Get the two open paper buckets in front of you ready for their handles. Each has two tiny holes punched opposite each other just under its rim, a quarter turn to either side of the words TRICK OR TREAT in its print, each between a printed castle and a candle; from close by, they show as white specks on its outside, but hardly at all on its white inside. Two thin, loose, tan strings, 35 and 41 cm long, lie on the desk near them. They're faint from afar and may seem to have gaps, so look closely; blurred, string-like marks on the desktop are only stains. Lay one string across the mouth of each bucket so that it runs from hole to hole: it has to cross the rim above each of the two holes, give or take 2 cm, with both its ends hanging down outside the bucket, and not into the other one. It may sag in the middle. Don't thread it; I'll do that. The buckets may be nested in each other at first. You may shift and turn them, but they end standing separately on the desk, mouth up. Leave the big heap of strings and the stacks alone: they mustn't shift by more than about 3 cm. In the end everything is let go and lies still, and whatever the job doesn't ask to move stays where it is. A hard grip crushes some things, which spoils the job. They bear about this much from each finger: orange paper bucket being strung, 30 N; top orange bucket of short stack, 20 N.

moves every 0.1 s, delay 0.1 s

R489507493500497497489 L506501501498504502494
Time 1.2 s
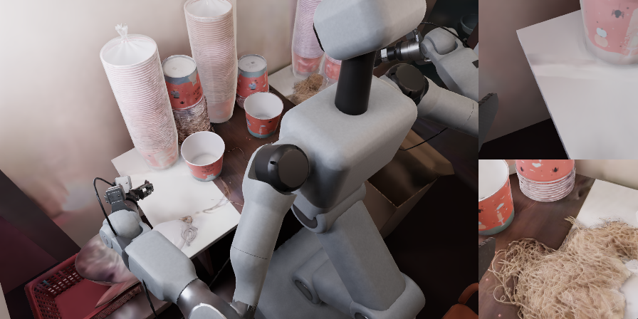C554 R604703511429558540550502587101e686673397 L406738397476556579596499530100e494690278

R478515486501493494489 L513502501496509504494
R470518480501491493492e508475509 L516502501495511504500
R479513486500494495500e508472507 L510501500497507503500
R481515484499493495488 L510501501497506503494
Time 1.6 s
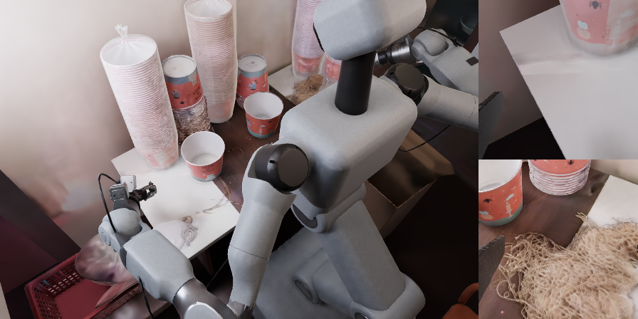C554 R596707507430563535543497590090e688668399 L411739397482559579598505519095e492686277

R477517483500492494488 L514503501496509504495
R471518480500491493492e506479519 L516502502495511504500
R480512486500494495500e505477514 L510502501497507503500
R481514484500494495489 L510501501497507503494
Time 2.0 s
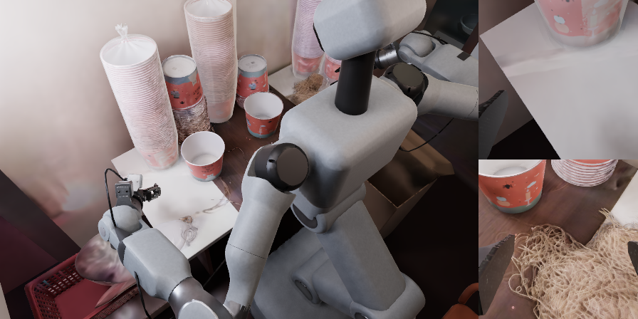C554 R588713502432567530534493594079e690662404 L416740397488562577599509508090e490683276

R477516484501493493489 L514502501496509504494
R471518479500491493492 L515501502495510505500
R480512485500493496500e502481522 L511501501497507503500
R481513485500494496488e501478525 L511501501497507503494
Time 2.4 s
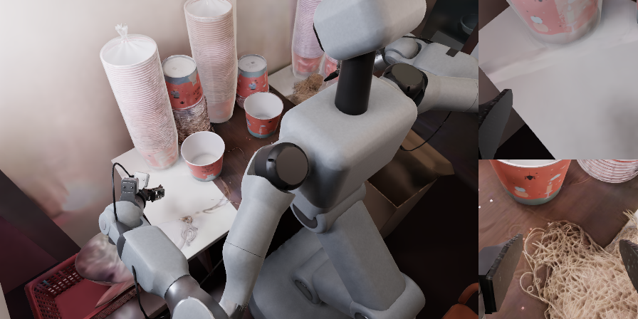C554 R579719496436573524525490596069e691657413 L420740398493566575599515496084e487680276

R479517484500493493488 L514503500496509504494
R472517479500491492492 L516501502496511504500
R481512485500494495500 L511501501497507502500
R481512484500493496488 L510501501496507503494
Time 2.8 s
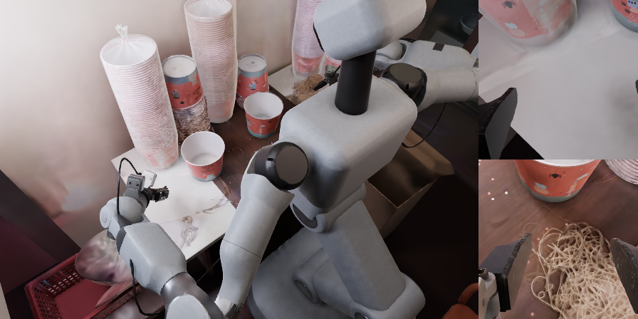C554 R569725490441578518514487598057e690651428 L426741398499569572597519482078e485676276

R478517484501492494488e491492542 L514502501495509504494
R472518479500491493492e486492552 L516501503496511505500
R482512485500494495500 L511501502498507503500
R482511486501493495487 L511502501497507503494
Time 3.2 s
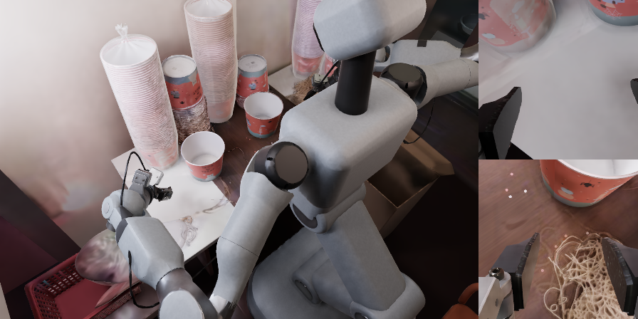C554 R561731484446583513503486599046e686649444 L431742399504573568593523470073e482673276

R478516484501492493487 L514503500495509504494
R473517477500490493491 L516501502495511504500
R483511485500494495500 L511500502497507503500
R486513484499492498487 L511501501497507503494
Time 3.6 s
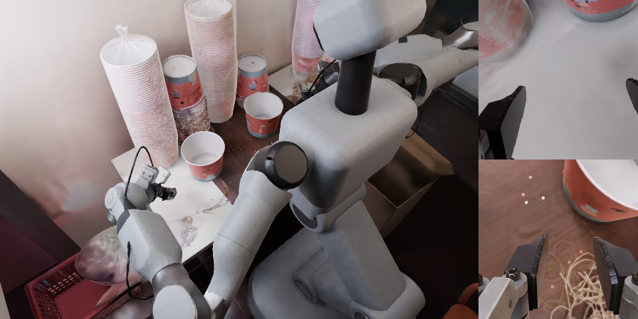C554 R552736477451587509491485598034e678647460 L436743399508577563587525458067e479670277

R491509491500494499487 L508502500498505502494
R496504496500498500491 L504500501
R501502500
hold
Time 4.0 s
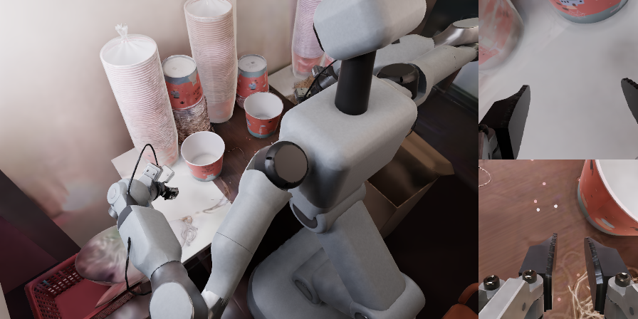C554 R549739474451587506485485598022e675648465 L438743399509579561584526453062e478669277

hold
hold
R494509490499500502500 L509503501497507503493
R486517479497500504500 L518505502495513505493
R490514478496500502500 L517504502496510503500
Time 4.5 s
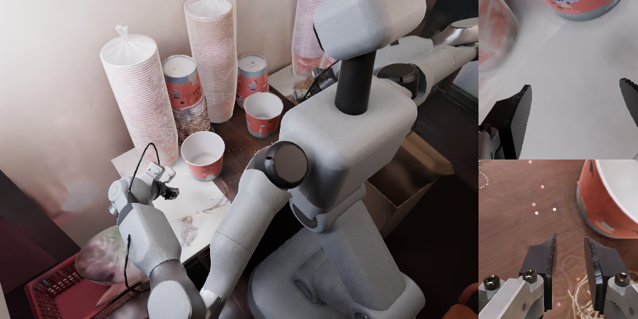C554 R547741473449586506486484598022e674649467 L440744399511580558580528447058e476668278

R491512481498498500500 L517506501495510504494
R487514481499497500500 L521508501493514506495
R487514478499495497500 L527507503493517506492
R489512482500494495500 L527507502493516506494
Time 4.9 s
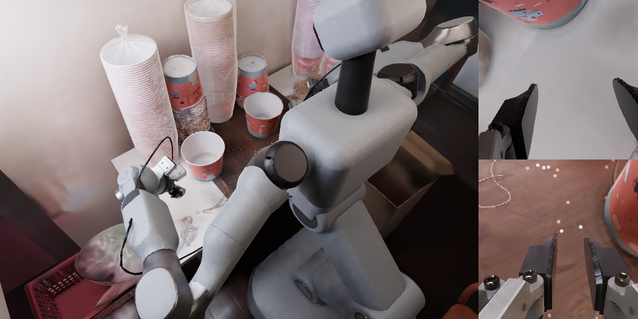C554 R542747465449586502483487598022e667651474 L447746400514586549567529432050e470663281

R488508487501492494500 L527508501493516506492
R491507491502491491500e448466542 L527508501493517506494
R493506495504490489500e437455542 L527508501493517506491
R494506498505490489500 L527508502492516506494
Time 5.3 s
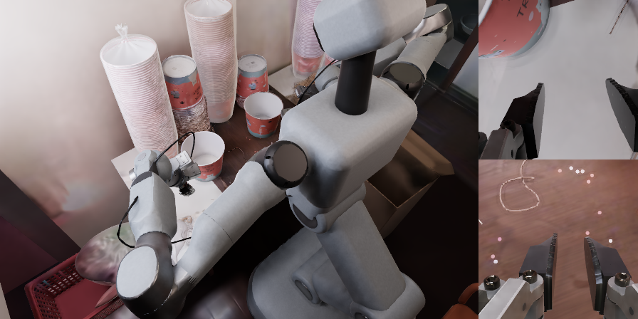C554 R538750457458591497471490595022e651647487 L457749401515592537547527416041e461656288

R492506497504491490500 L526508502492516506492
R491507495503491491500 L526508501493517506494
R491507495504490491500 L525508500493516506491
R491507493503491490500e431467506 L526508500492516506494
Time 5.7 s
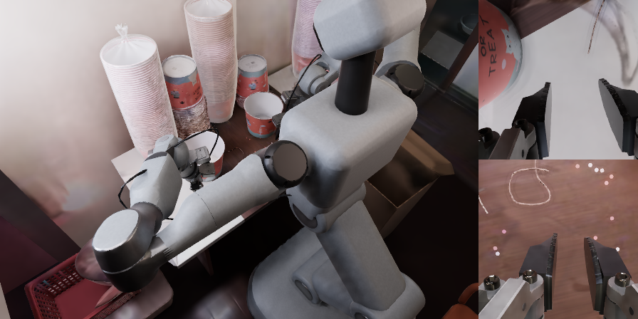C554 R535753454472596496457491590021e625633497 L466752402513596524524521405031e449646301

R490506494503491490500e431468500 L525508500492516506492
R489506496504490491500 L525508500493517506494
R490506495503491492500 L523507501494516506491
R490504494502493493500e448479488 L520506501494513505494
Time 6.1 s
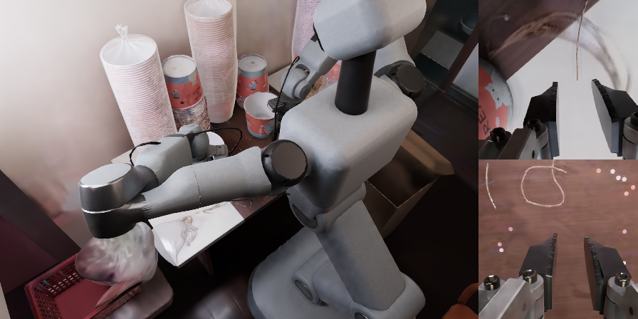C554 R533756451485599497445494584021e602624498 L475755403509599513503512401023e441636319

R492503496502495494500e454478485 L516505501495510504500
R496502501502497497500 L509502500498505502500
R497502501501498497500 L508502500498504501495
R497502499501497497500e472482484 L507502500498505502495
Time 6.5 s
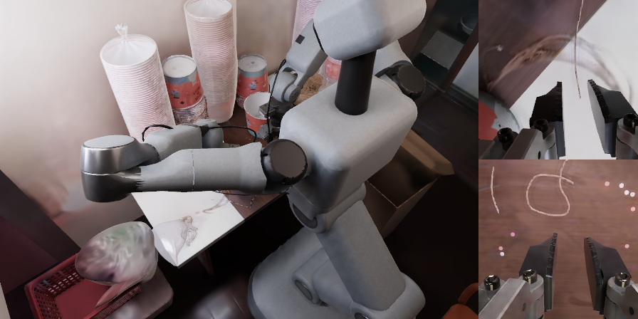C554 R530757448492600498439497579021e585617494 L481756403504600506488506401017e437632334

R495501498501497498500e467478480 L507502501498505502500
R498501502502498497500 L506502500498504502500
R498501501501498497500 L506502500498504501500
R497501499501498498500e478486483 L506501499498504501500
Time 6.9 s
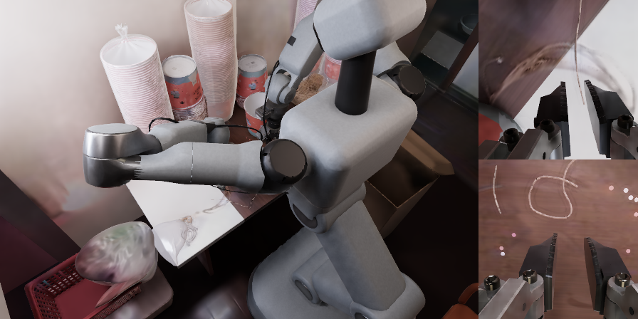C554 R529758448497600499436499576021e575611488 L484757404502600503481503402012e436631343

R496501498501498498500e476485481 L505501500498503501500
R499501502502498498500 L505501500498503501500
R499500502 L503501500
R500500501e496497496
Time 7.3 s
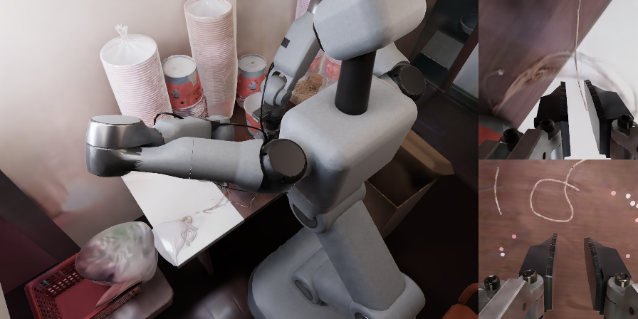C554 R528759447500600500434500575021e568608483 L486758404501600500477500403012e436631348

Re497497496
hold
hold
hold
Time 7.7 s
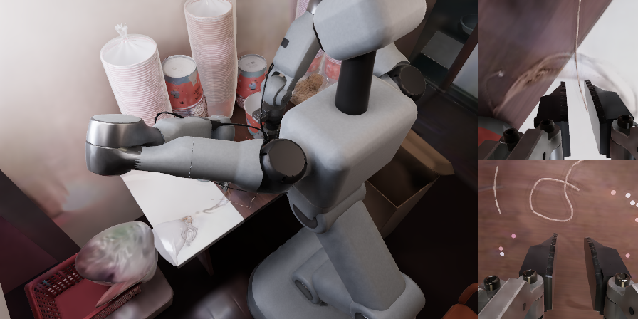C554 R528759447500600500434500575021e567608482 L486758404500600500476500403012e436631349

R498513499 L507512496500503500500
R497524498 L514523492500506500500
R500520497 L513519490499505500500
R500516499 L512516491499504500500
R498517499 L511516494500505500500
